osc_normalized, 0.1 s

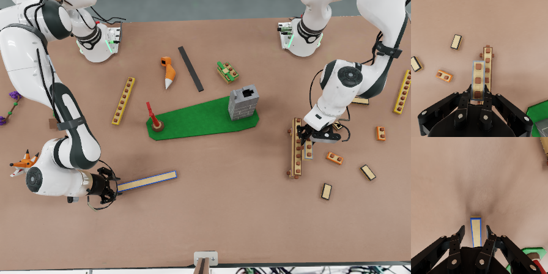R 707 -344 43, -8 32 -94, -98 -22 0, 58. L 554 431 102, 24 -3 -97, -14 -99 0, 32. Camera 867 30 1046, -34 -1 -94, 2 100 -2

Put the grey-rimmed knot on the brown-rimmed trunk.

[0.000, 0.000, 0.000, 0.000, 0.000, 0.000, -0.28, 0.000, 0.000, 0.000, 0.000, 0.000, 0.000, 1.00]
